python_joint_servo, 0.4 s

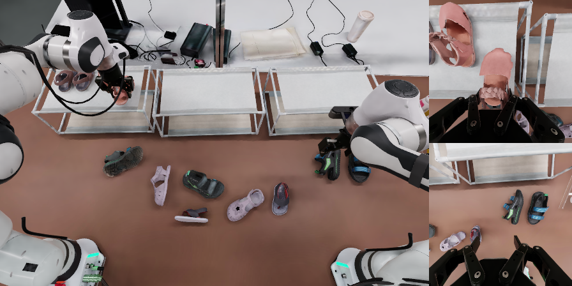R joints 24 -26 -8 -149 -3 122 18, 366 -413 242, 0 0 -100, 3 -100 0, 85. L joints -14 18 3 -101 -1 116 -11, 619 421 232, -3 1 -100, 3 -100 -1, 60. Camera 6 6 1012, 46 2 -89, 3 -100 0
right.servo_j([0.422, -0.449, -0.135, -2.603, -0.058, 2.137, 0.317])
right.gripper.move(0.085)
left.servo_j([-0.250, 0.312, 0.060, -1.763, -0.022, 2.028, -0.194])
left.gripper.move(0.060)

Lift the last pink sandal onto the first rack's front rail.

left.servo_j([-0.249, 0.295, 0.065, -1.771, -0.040, 2.001, -0.198])
left.gripper.move(0.021)
